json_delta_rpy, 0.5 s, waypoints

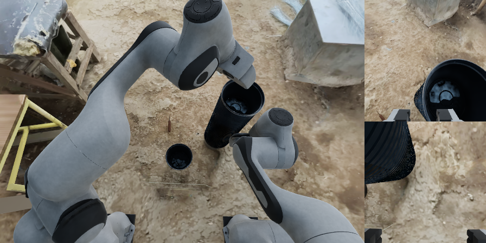R 334 -308 320, 0 0 -100, 0 -100 0, 78. L 476 -156 624, 24 -33 -91, -70 -71 7, 24. Camera 79 -36 1104, 42 2 -91, 2 -100 -2

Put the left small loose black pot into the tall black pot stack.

{"right": {"grip": 0.99}, "left": {"position": {"x": -2.9, "y": -0.4, "z": 1.0}, "rotation": {"roll": 0.1, "pitch": -0.3, "yaw": -0.1}, "grip": 0.30}}
